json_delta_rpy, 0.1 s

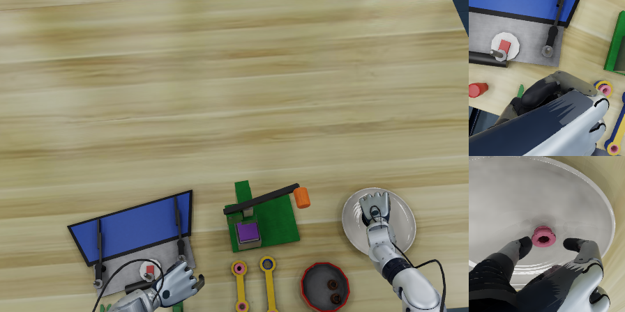R 358 -312 30, 9 -35 -93, 100 3 8, 31, tips 13 73 136, 14 116 135, -1 78 86, -15 79 84, -29 84 78. L 192 173 135, 28 5 -96, 37 -93 6, 59, tips -10 63 136, -14 138 132, 4 82 83, 18 84 81, 32 88 73. Camera 71 45 1030, 43 0 -90, -5 -100 -2

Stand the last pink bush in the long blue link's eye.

{"right": {"position": {"x": 0.1, "y": -0.5, "z": 0.3}, "grip": 0.39, "index": {"index_x": 0.2, "index_y": 0.9, "index_z": 0.1}}, "left": {"grip": 0.68}}
